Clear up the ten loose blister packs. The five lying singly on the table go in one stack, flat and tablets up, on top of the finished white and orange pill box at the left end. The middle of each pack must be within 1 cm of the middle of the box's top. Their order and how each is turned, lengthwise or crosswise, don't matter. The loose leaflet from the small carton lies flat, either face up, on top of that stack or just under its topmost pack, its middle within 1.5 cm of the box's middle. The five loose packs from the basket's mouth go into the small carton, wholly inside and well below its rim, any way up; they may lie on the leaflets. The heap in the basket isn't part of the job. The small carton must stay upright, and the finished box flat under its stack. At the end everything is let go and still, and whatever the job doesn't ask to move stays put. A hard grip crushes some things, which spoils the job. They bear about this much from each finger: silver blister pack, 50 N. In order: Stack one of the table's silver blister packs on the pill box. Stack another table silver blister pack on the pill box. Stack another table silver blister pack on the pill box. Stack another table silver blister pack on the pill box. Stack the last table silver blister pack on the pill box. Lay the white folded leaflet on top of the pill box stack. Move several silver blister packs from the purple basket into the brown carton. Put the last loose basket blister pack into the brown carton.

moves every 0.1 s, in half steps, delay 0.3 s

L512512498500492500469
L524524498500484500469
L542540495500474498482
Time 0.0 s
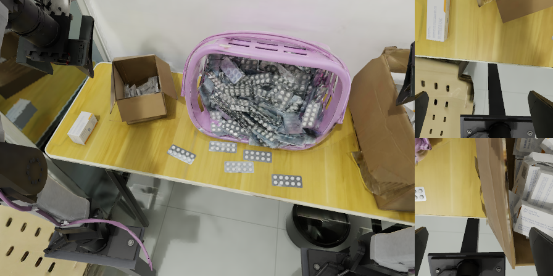C557 R605605337508588547599500485087 L427606360505588547599500489087

L551546491502464498500
L541536489502464498500
L539538491502458500500
L542542495504454499500
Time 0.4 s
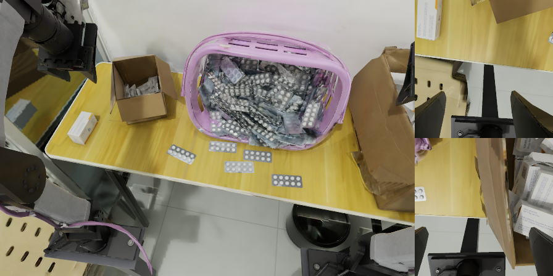C557 R605605337508588547599500485087 L433613359502589545600500496056

L540540495504458499500
L540542495504456499500
L544544497506452499500
L540540497506458499500
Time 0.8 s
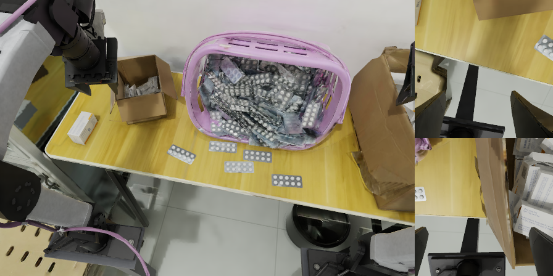C557 R605605337508588547599500485087 L441621357494590542599501513056

L540544499506454499500
L545550501506452499500
L543550503504456499500
L545554503504454501500
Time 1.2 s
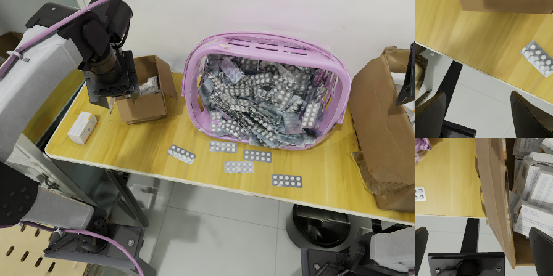C557 R605605337508588547599500485087 L449628355487590541595500530056

L547556504506452501500
L543550503506458501500
L545552505506456499500
L549554504506454499500
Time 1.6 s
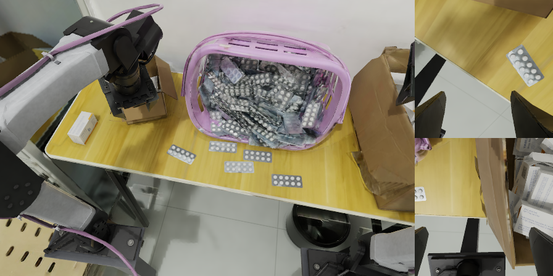C557 R605605337508588547599500485087 L457637354478590537588502548056

L545552503504458499500
L547556500504458499500
L550556498504456501500
L544550499504460501500
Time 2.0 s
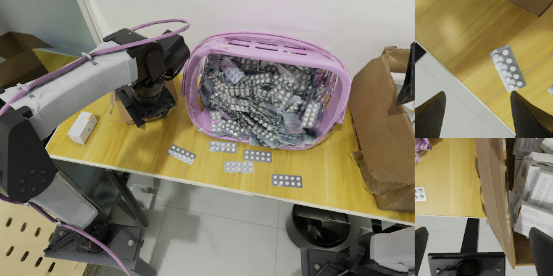C557 R605605337508588547599500485087 L466646354472591531577502564056

L549552500506458499500
L549548504508458499500
L545536505508466499500
L535536504506474497500
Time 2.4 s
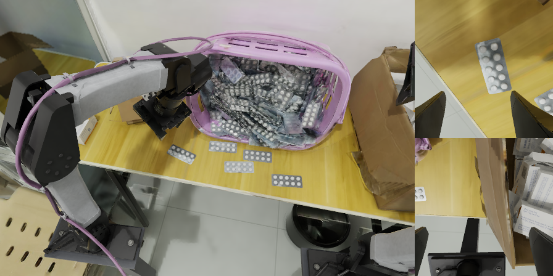C557 R605605337508588547599500485087 L473656352466591525564503577056

L527534506506480497500
L525534504504484497500
L523536502502488498500
L518532499502492498500
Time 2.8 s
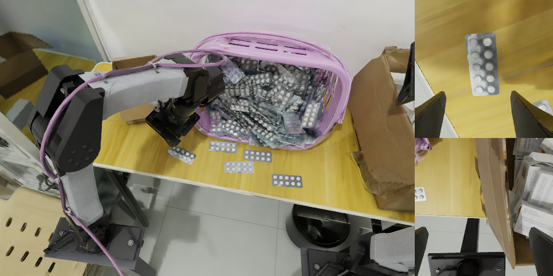C557 R605605337508588547599500485087 L477662352462590521553503585056

L512530498
L507530495
L503530493
L503530493
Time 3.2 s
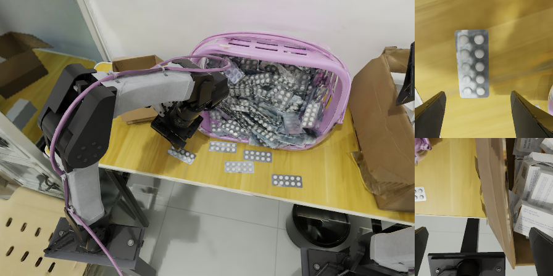C557 R605605337508588547599500485087 L480666353462590521548500588056

L503530493
L503526493
L503520491
L505516493
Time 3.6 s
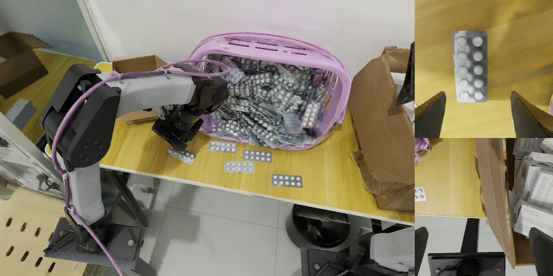C557 R605605337508588547599500485087 L480669353462590521547499588056

L505514493
L505512495
L505512493
L505512495
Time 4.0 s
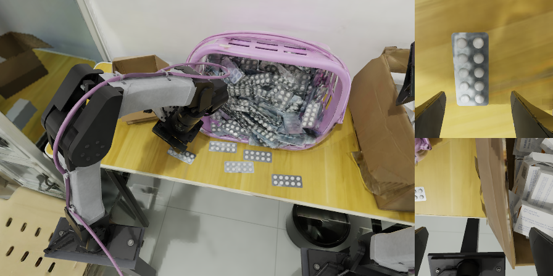C557 R605605337507588547599500485087 L480670353461590521547500588056

L505512493
L505512493
L505512495
L505512495
L505512495
L505512495
L505512495
L503510495
L501506496
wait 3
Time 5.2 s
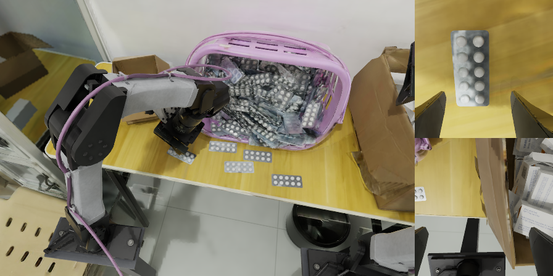C557 R605605337507588547599500485087 L481672352461590520547501588056

L499506496
L499510494
L499510494
L499512494
L499512494
L499510494
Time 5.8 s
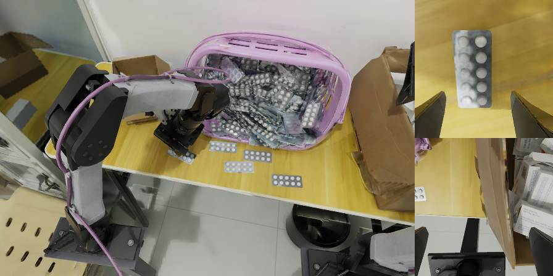C557 R605605337507588547599500485087 L480673352461590520548501588056

L499512494
L499514496
L499512494
L499514494
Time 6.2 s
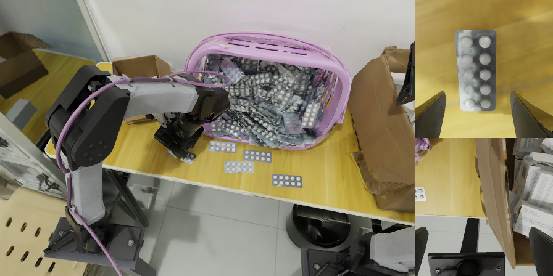C557 R605605337507588547599500485087 L480675351461590520548501588056

L499514496
L500512498
L498514498
L500516498
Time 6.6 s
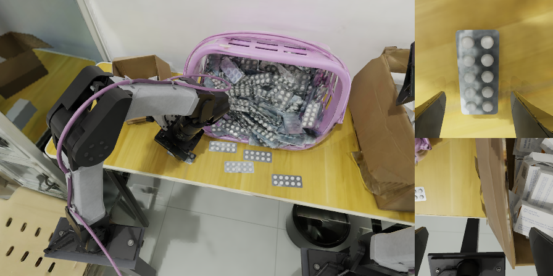C557 R605605337507588547599500485087 L480677350461590520548500588056

L498514498
L498514498
L500514500
L498512498
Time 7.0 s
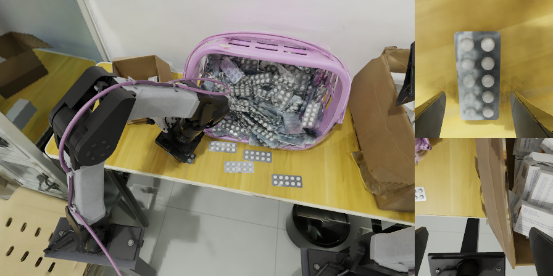C557 R605605337507588547599500485087 L480680350461590520547501588056

L500500500
hold
L500498500
hold
L502496502
L500494500
L500492500
L500490500
L500488500
L500488500
L500488500502500498473
L500488500502500498473
L500488500502500500485
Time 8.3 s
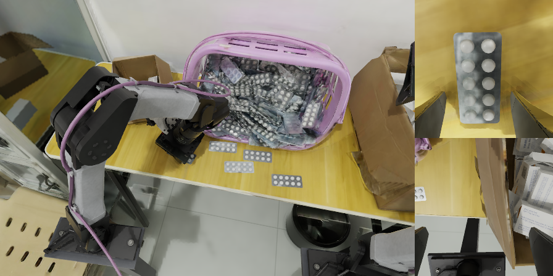C557 R605605337507588547599500485087 L480680350461590520547500588056

L500488500502500500494
L500488500502500500494
L500488500502500500494
L498464500500500500504
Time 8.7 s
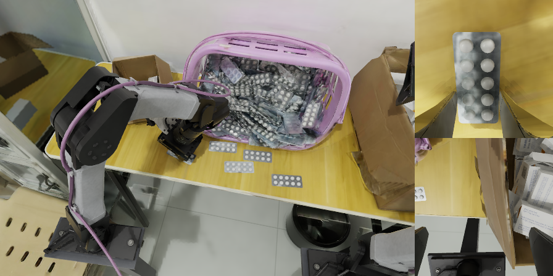C557 R605605337507588547599500485087 L481680350462590521547500588037

L498442500
L487412508505512495500
L478390516508522488500
L452400514509538490500
L427426510505546495500
L432462503501540504500
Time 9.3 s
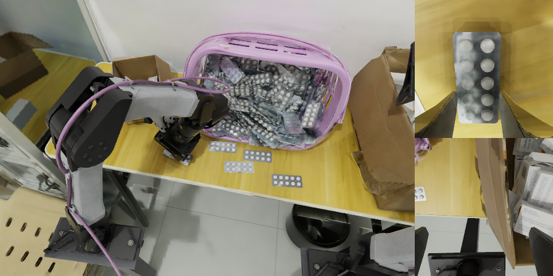C557 R605605337507588547599500485087 L478672347461590520551502586037

L427472502499544508500
L423472503499550506500
L431472501499540506500
L431468501501546506500
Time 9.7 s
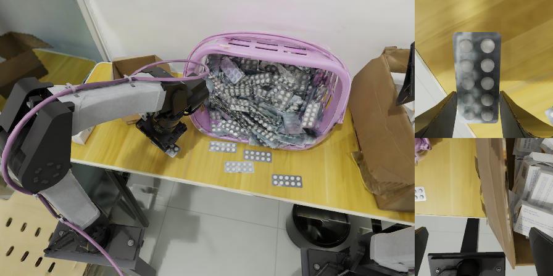C557 R605605337507588547599500485087 L470664348469591527563498577037

L429472500501550504500
L437478496499542504500
L437472498499548504500
L431474499499552504500
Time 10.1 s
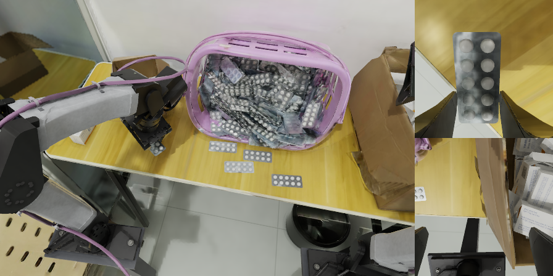C557 R605605337507588547599500485087 L458660348475591534578498563037

L443478497497544505500
L441474502499550504500
L437476508498554502500
L446480507500544502500
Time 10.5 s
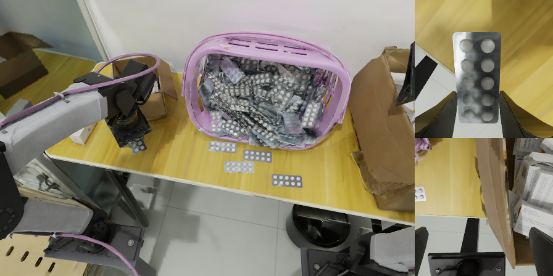C557 R605605337507588547599500485087 L449657348481591538587498549037

L449476510500552502500
L442476518500556500500
L452478518502548502500
L455468534506552501500
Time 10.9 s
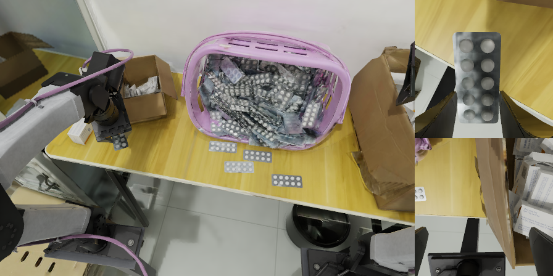C557 R605605337507588547599500485087 L438654349488591539595499530037

L451460549508556499500
L454460550510546498500
L462464553508548499500
L468466552508544499500
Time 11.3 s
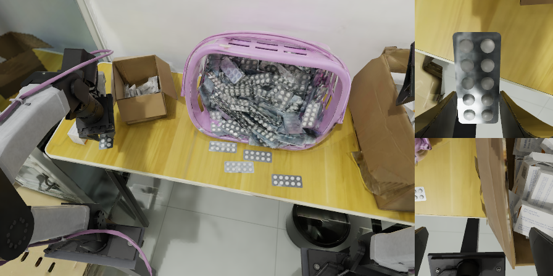C557 R605605337507588547599500485087 L428653351496592538599499512037

L466466554508540499500
L471470545508534499500
L480472536510528500500
L483474531508522501500
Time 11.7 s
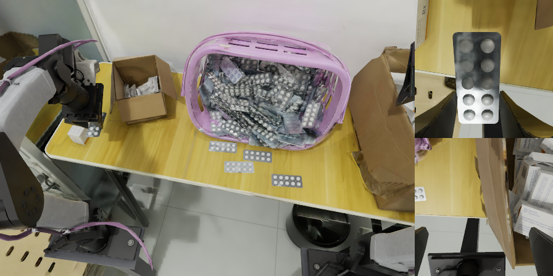C557 R605605337507588547599500485087 L423651357503592538600498496037

L485474529508518499500
L485474531508514499500
L486476527508512499500
L486476527508512499500
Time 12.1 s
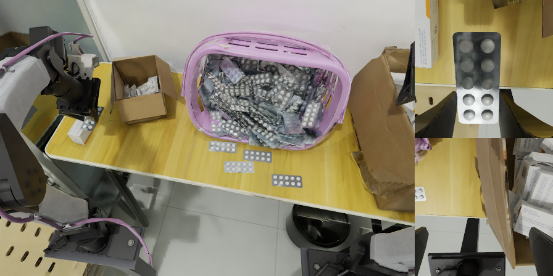C557 R605605337507588547599500485087 L420649362508592538599498484037

L486476527508512499500
L484476527508512499500
L487478522506510499500
L490480516506506499500
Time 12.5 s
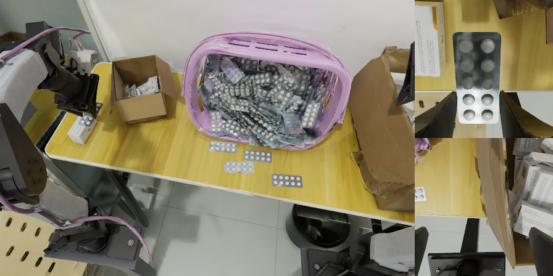C557 R605605337507588547599500485087 L418649365510592538598498480037

L494480513508504499500
L494480511508504499500
L494480511508504499500
L494480511508504499500
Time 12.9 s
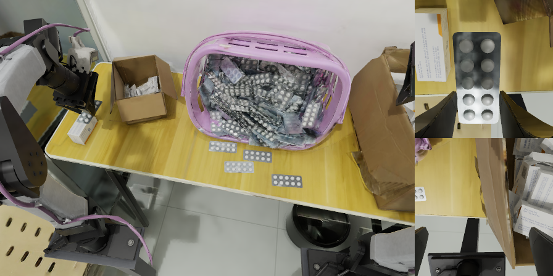C557 R605605337507588547599500485087 L417649366511592537597498478037

L494480511508504499500
L494480511508502499500
L495482509506502499500
L495484509506502499500
L495482509506502499500
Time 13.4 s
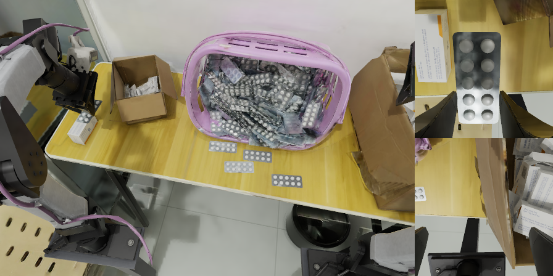C557 R605605337507588547599500485087 L417648366511592538597497477037

L495484509
L495484509
L495484507
L495484507
L495486507
L495484507
L495484507
L495484507
L495486507
L495484509
L497488507
L497490507
L497492505
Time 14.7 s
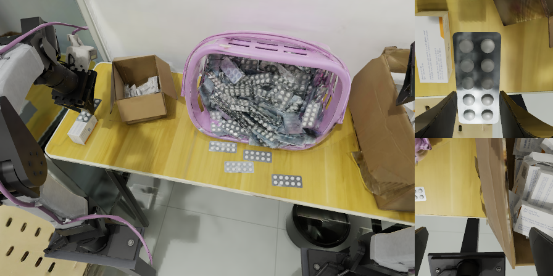C557 R605605337507588547599500485087 L417647367512591539597497477037

L497492505
L485504507
L473516509
L463532510
L461544510
L462554502
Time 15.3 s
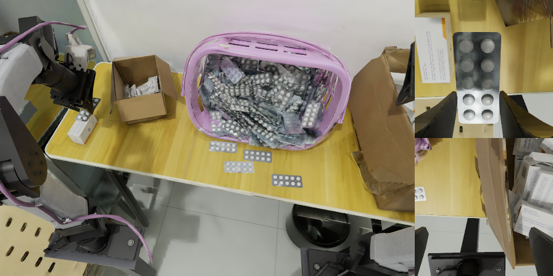C557 R605605337507588547599500485087 L415647367512591540597497477037

L463560498
L477546496
L481540495498502498500
L484538499
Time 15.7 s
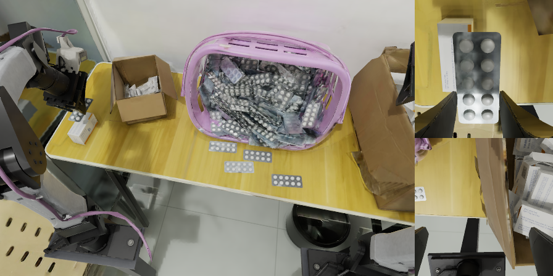C557 R605605337507588547599500485087 L407653370511590541598498478037

L483538497
L491540493
L495538493
L497536494
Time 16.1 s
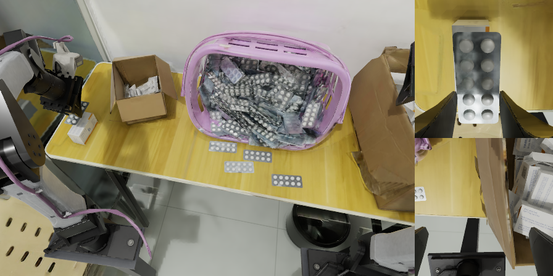C557 R605605337507588547599500485087 L404657371511590542598499478037

L499534492
L499534492
L501534492
L501532492
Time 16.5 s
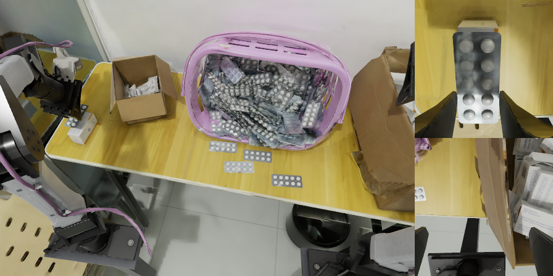C557 R605605337507588547599500485087 L402660371511590542597499478037

L503526491
L503520491
L503518493
L503518493
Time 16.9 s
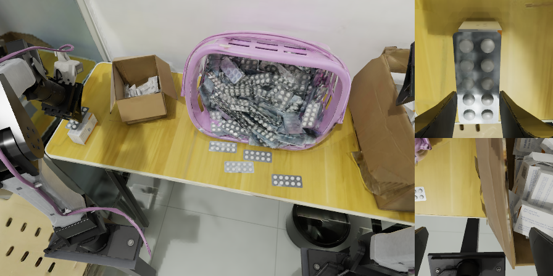C557 R605605337507588547599500485087 L402663371511590541597499477037

L503518493
L503518491
L503516491
L503514493
L503510495
L503510495
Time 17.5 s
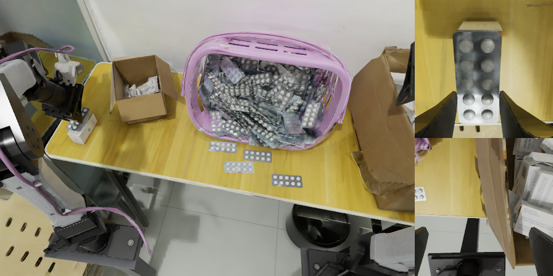C557 R605605337507588547599500485087 L402664371511590541597498477037

L503510495
L503510495
L503510495
L503508495
L502506498
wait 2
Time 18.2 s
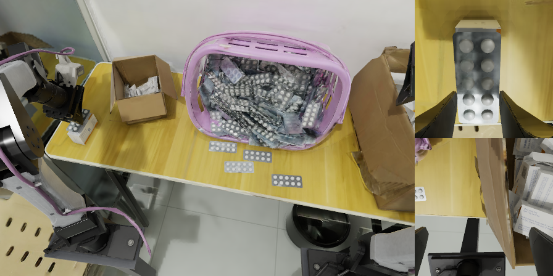C557 R605605337507588547599500485087 L402664370512591541597498477037

hold
L500502500498500500521
L500500498498500500521
L500500498500500500514
hold
